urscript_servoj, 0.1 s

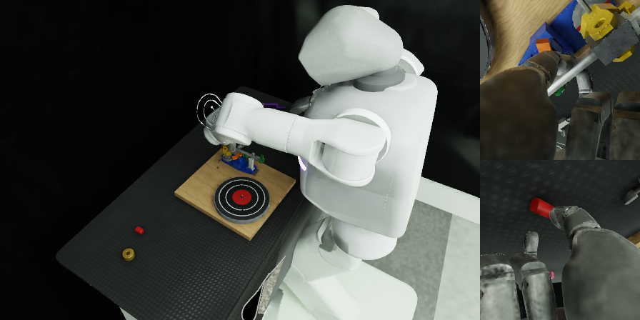R joints 118 -47 -96 104 -72 -54 -21, 339 -347 43, 12 16 -98, -95 30 -6, 26, tips -43 -79 196, -39 -111 195, -21 -77 97, -3 -80 91, 17 -87 79. L joints 100 -4 -47 63 -121 -30 20, 446 -48 99, 23 -4 -97, -2 -100 4, 10, tips -40 91 190, -39 107 190, -20 80 101, 0 82 92, 19 85 84. Camera -75 837 1086, 35 -61 -71, -86 -51 1
servoj([2.0560, -0.8284, -1.6692, 1.8159, -1.2586, -0.9385, -0.3588]) # right
rq_move(185) # right
set_thumb([-0.043, -0.079, 0.196]) # right
set_index([-0.039, -0.111, 0.195]) # right
set_middle([-0.021, -0.077, 0.097]) # right
set_ring([-0.003, -0.080, 0.091]) # right
set_little([0.017, -0.087, 0.079]) # right
servoj([1.7388, -0.0627, -0.8289, 1.1019, -2.1162, -0.5245, 0.3527]) # left
rq_move(230) # left
set_thumb([-0.040, 0.091, 0.190]) # left
set_index([-0.039, 0.107, 0.190]) # left
set_middle([-0.020, 0.080, 0.101]) # left
set_ring([0.000, 0.082, 0.092]) # left
set_little([0.019, 0.085, 0.084]) # left

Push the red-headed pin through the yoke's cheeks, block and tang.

servoj([2.0124, -0.8280, -1.6391, 1.7873, -1.2553, -0.9407, -0.3566]) # right
rq_move(179) # right
set_index([-0.039, -0.110, 0.195]) # right
rq_move(255) # left
